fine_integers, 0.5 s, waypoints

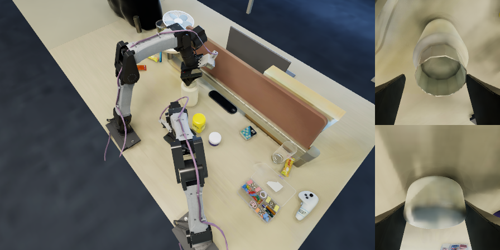R 192 33 24, 0 -2 -100, 99 11 0, 75. L 401 267 187, 24 -21 -95, -69 -72 -2, 87. Camera -23 -273 877, 30 41 -86, 79 -61 -1
19213,3312,2429,20848,23309,-266,7461,40106,26702,18654,27852,-11189,4603,8666

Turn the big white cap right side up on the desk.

19052,3190,2108,20942,23375,-431,3334,39958,26193,17058,27855,-11131,4170,8656
